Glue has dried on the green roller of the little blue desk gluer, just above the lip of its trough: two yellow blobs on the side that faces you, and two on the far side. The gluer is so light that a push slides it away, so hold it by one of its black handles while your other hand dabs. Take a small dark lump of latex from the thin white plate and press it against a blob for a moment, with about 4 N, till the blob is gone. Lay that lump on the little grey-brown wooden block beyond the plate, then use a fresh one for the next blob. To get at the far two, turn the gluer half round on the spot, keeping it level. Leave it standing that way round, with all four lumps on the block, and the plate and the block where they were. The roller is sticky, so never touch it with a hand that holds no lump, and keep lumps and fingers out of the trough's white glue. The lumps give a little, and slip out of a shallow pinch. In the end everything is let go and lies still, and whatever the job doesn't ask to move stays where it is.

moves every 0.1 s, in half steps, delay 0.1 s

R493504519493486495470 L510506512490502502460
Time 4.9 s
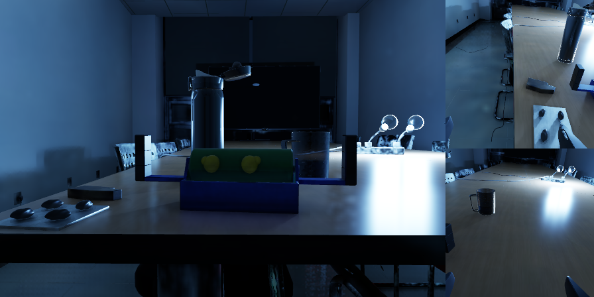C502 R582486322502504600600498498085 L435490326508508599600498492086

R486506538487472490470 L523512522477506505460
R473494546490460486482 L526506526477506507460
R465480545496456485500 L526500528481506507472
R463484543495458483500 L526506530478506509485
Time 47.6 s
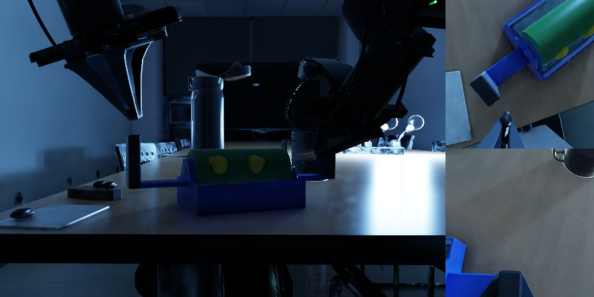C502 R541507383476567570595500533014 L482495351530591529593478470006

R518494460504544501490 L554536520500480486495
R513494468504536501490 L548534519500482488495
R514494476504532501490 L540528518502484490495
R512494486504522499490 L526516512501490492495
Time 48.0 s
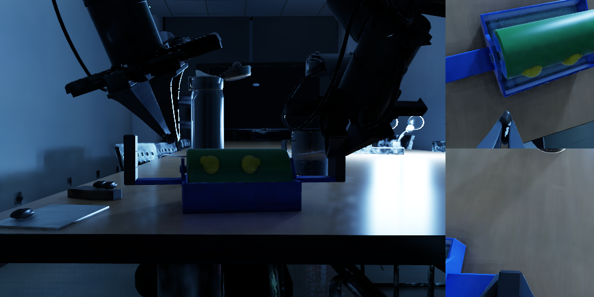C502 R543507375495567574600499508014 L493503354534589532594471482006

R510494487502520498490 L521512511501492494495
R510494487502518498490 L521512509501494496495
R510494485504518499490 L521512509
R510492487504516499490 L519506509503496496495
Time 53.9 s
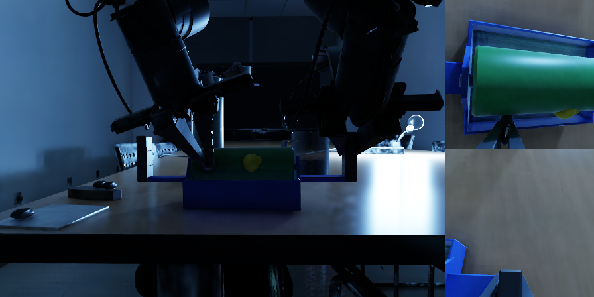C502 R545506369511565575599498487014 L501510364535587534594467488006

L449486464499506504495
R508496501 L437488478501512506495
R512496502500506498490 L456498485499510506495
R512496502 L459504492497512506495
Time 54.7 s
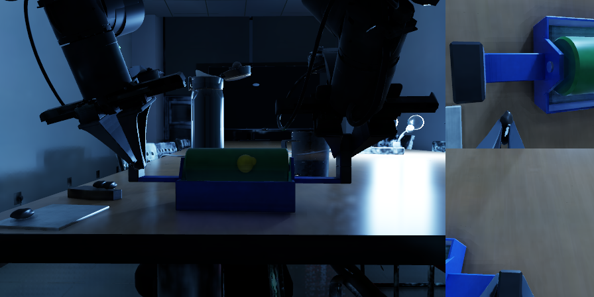C502 R543506369508567574599499490014 L479509362529591531595476481006

R508498501 L453502515497514506495
R508498501 L457506520495514507495
R506498501 L457504530493516507495
R504498501 L466500525495514505495
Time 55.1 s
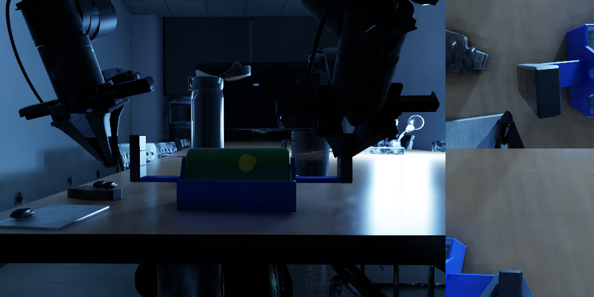C502 R544506369509567574599499489014 L469509368526592529595481474006

R504498501 L471500530495514505495
L475498543495516507495
L480500535495514505495
L480510527493512505495
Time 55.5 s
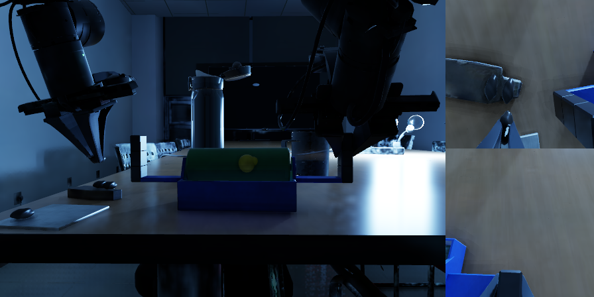C502 R544506369510566574599499488014 L461509378523594527594486468006

L486516524493512505495
L490518523495510505495
L494510511495506503495
L497512504
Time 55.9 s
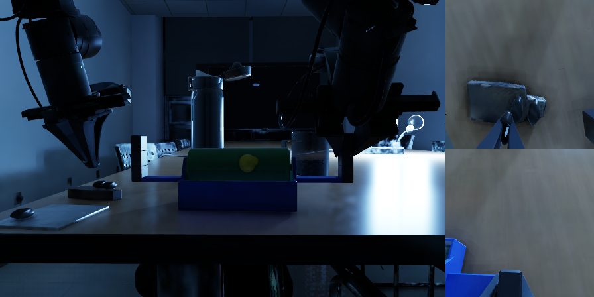C502 R544506369510566574599499488014 L458511384520595524592489463006

L500518500
L500520502
L503516505
L506512503
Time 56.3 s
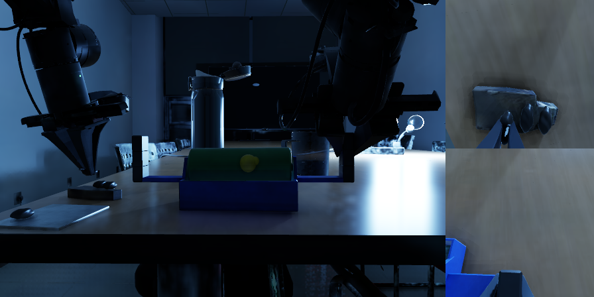C502 R544506369510566574599498488014 L456514385520595522592490462006

L506512499
L507512497
L507514495
L507510495
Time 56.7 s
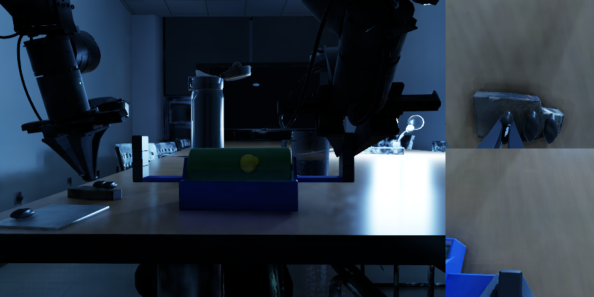C502 R544506369510566574599498488014 L456517386520595523592490462006

L507506495
L507504495
L507502493
L507502493
L509502493
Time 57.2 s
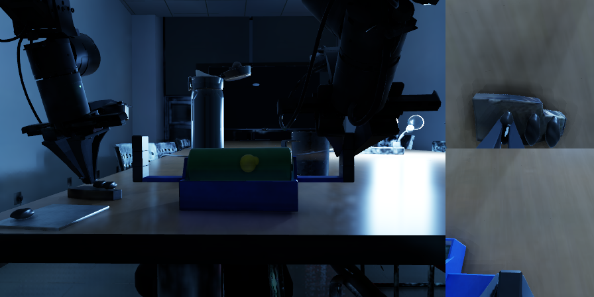C502 R544506369510566574599498488014 L456518386520595523592490462006

L509500495
L505500497
L504500499
L502500498
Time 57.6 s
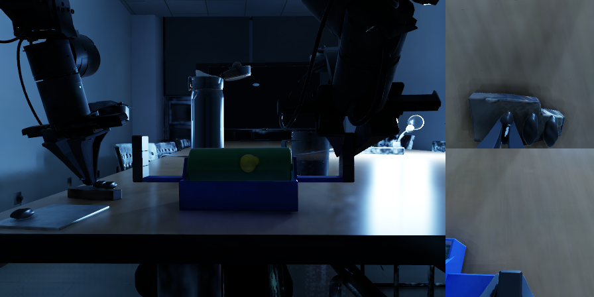C502 R544506369510566574599498488014 L456518386521595522592489462006

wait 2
L500500498500502500514
L500500498500502500511
L500498500500500500507
hold
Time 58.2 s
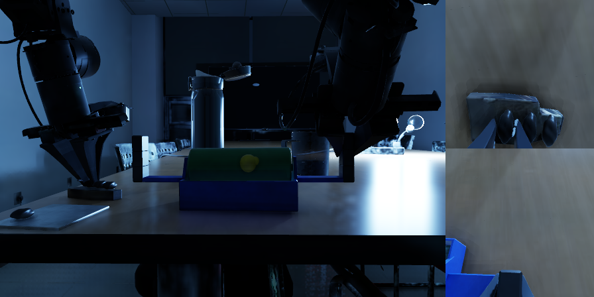C502 R544506369510566574599498488014 L457518386521595522592489462016

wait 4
L500478488
L498458473
L495458451502500502500
L492472436501500504500
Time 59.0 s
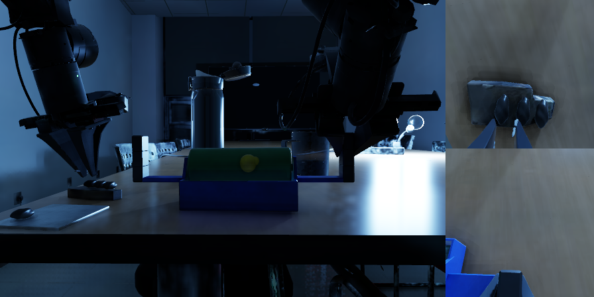C502 R544506369510566574599498488014 L457513382521595522591489461016

L491494430503500507500
L488504431505500507500
L490504448505498507500
L489506450505498507500
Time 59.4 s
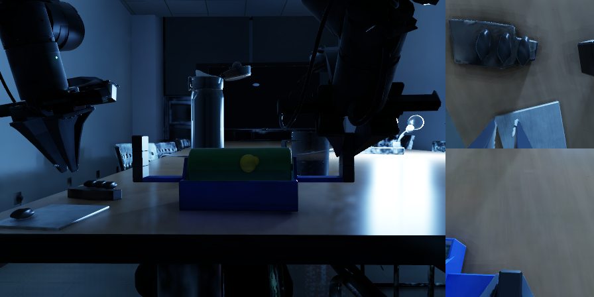C502 R544506369510566574599498488014 L455511367519596522591491460016

L489510442505498507500
L490510444505498505500
L491508452505498505500
L492510460505498505500
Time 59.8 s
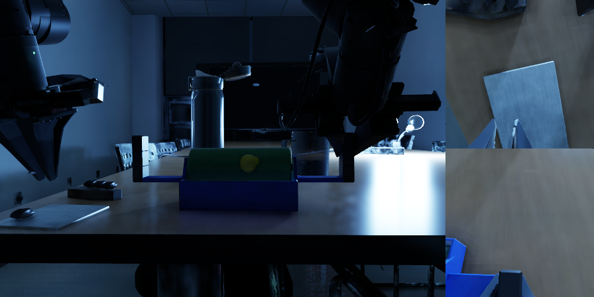C502 R544506369510566574599498488014 L454513355516596523592495460016

L491510466503498505500
L492510472
L493508479
L496506487503500505500
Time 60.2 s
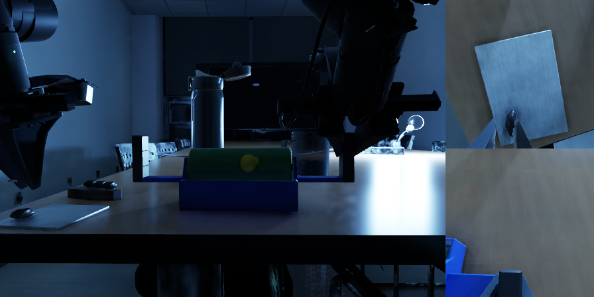C502 R544506369510566574599498488014 L453514348514596525592496460016

L495506491
L495508491
L496510489
L496510489
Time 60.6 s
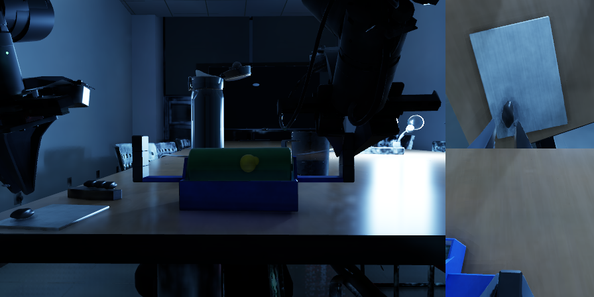C502 R544506369510566574599498488014 L453515345514596525591498460016

L496510489
L495508493
L496506497
L496504501
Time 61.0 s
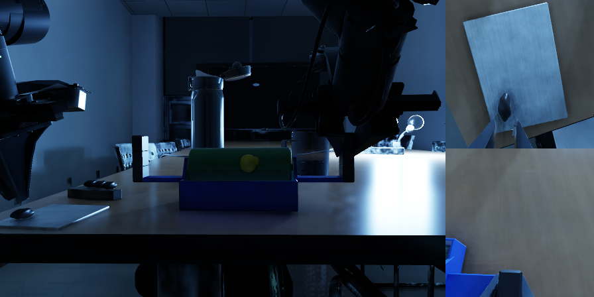C502 R544506369510566574599498488014 L453516343514596525591498460016

L496502501
L496502501
L496504501
L498502502
hold
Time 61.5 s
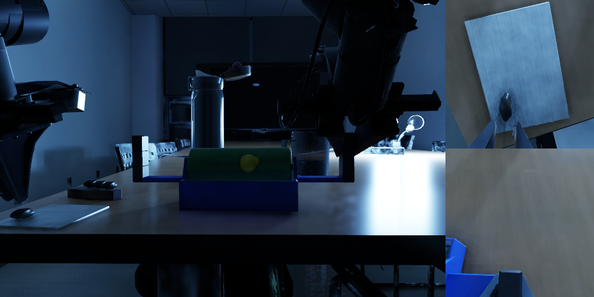C502 R544506369510566574599498488014 L452516343513596526592499460016

hold
hold
L499510504500498502509
L501516506500498502509
L503518507500500500505
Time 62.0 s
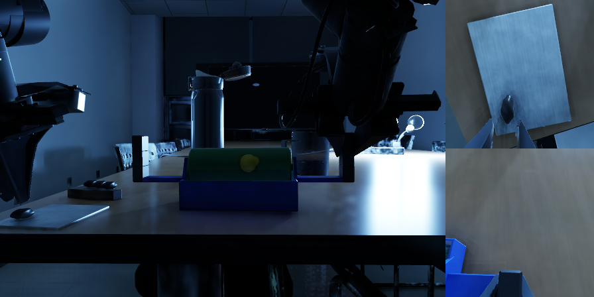C502 R544506369510566574599498488014 L452517344512596526592499461022

L503516507
L503516507
L503516507
L503514505
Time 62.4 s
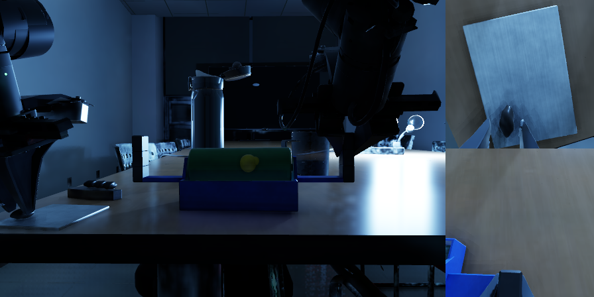C502 R544506369510566574599498488014 L453520345512596527592500461024

L504508503
L502504500
hold
hold
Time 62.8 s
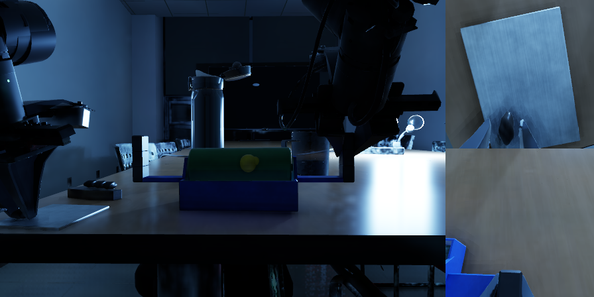C502 R544506369510566574599498488014 L453521346512596527592500461024

hold
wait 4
L500500500500500500476
L500500500500500502476
L500500500500500502489
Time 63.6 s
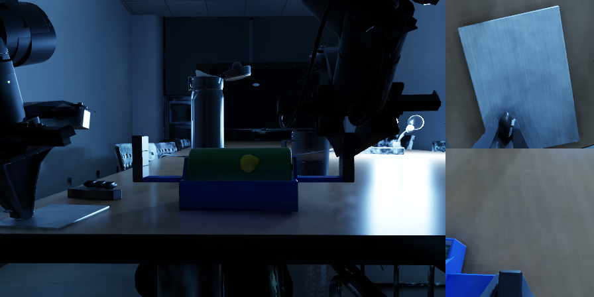C502 R544506369510566574599498488014 L453521346512596526592499461009

L498500500500498500495
L498500500500498500495
L500500500500500500495
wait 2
L512474502499498496495
L523448506499496492495
L547448511499492482495
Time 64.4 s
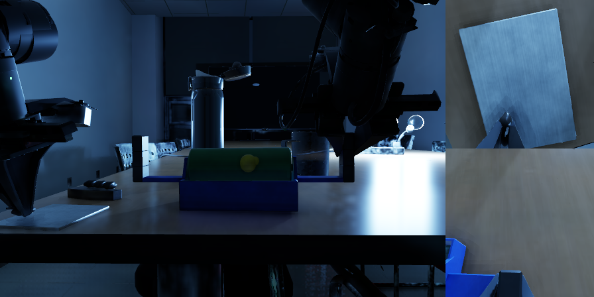C502 R544506369510566574599498488014 L455517347513596526592498462006

L565462512496488475495
L552482506495490479495
L554492506495490479495
L565494512496488475495
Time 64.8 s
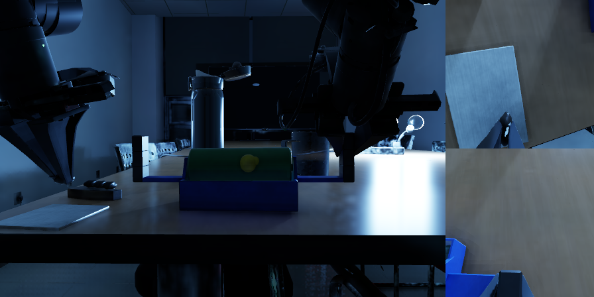C502 R544506369510566574599498488014 L464512349523594526594486468006

L572490517498488473495
L574488517498488471495
L576486518496488471495
L573488515496488473495
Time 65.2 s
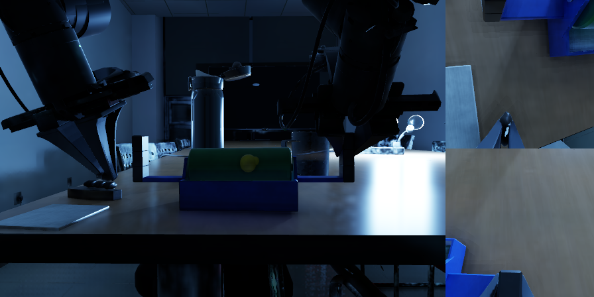C502 R544506369510566574599498488014 L476512351534590527593473474006

L573484515498488473495
L577482514498486471495
L575480513498488471495
L575480513498488471495
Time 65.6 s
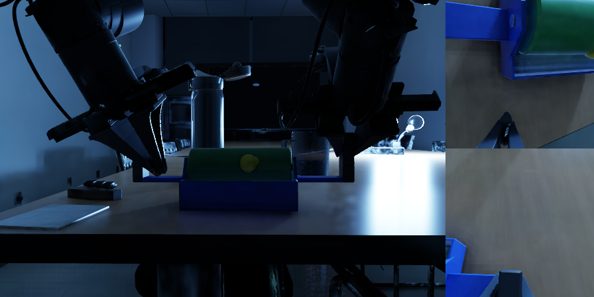C502 R544506369510566574599498488014 L490510353546584528589458482006

L571482513498488471495
L565482512498490473495
L547484509499492482495
L539488510500494486495
